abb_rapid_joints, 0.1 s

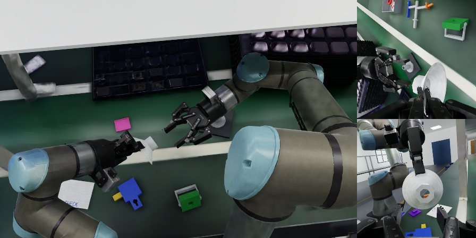R joints 77 -67 100 -46 -44 20, 398 -16 222, -49 86 -15, 87 46 -17, 57. L joints 56 -119 143 -157 -108 -70, 360 83 273, 36 -61 -71, -35 61 -71, 4. Camera 72 2 1024, 43 -5 -90, -11 -99 0
T_ROB_R: MoveAbsJ [76.8,-67.0,100.2,-45.9,-43.7,19.9], vmax, fine, tool0;
T_ROB_R: g_MoveTo 57.0;
T_ROB_L: MoveAbsJ [56.3,-118.6,142.8,-157.0,-108.4,-70.0], vmax, fine, tool0;
T_ROB_L: g_MoveTo 4.3;

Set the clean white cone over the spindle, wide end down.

T_ROB_R: MoveAbsJ [79.3,-65.5,98.5,-42.1,-41.4,22.5], vmax, fine, tool0;
T_ROB_L: g_MoveTo 0.0;
